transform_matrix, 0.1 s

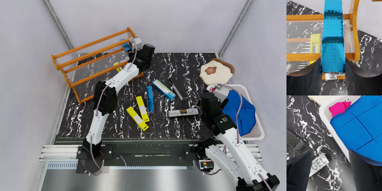R 230 -328 192, 79 -44 -43, -49 -87 -1, 67. L 547 97 205, 83 47 -30, 50 -87 -1, 37. Camera -170 9 941, 51 2 -86, 1 -100 -2
right matrix: 0.370 -0.490 0.789 0.230 -0.221 -0.872 -0.438 -0.328 0.902 -0.012 -0.431 0.192; gripper: 0.067
left matrix: 0.267 0.495 0.827 0.547 0.146 -0.869 0.473 0.097 0.953 -0.005 -0.304 0.205; gripper: 0.037

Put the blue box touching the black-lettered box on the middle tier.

right matrix: 0.374 -0.486 0.790 0.231 -0.220 -0.874 -0.434 -0.327 0.901 -0.011 -0.434 0.190; gripper: 0.068
left matrix: 0.250 0.464 0.850 0.573 0.179 -0.885 0.430 0.091 0.952 0.044 -0.304 0.198; gripper: 0.026
